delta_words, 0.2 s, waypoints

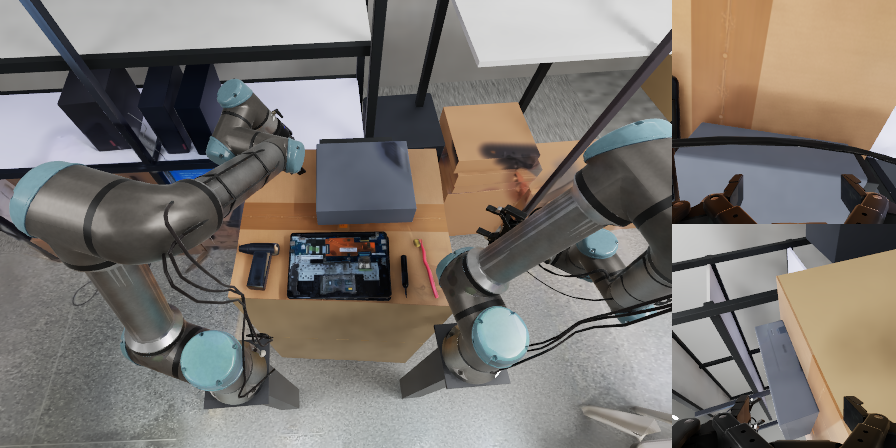R 417 961 544, -80 14 58, -5 96 -29, 87. L -124 872 699, 42 91 8, -20 0 98, 88. Camera 1021, -2 88 48, 100 2 0

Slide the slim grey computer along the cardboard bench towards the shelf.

R left 2 down 6 near 2 tipaway 6 cw 2 tipright 1 open 1 L right 8 down 16 away 6 cw 4
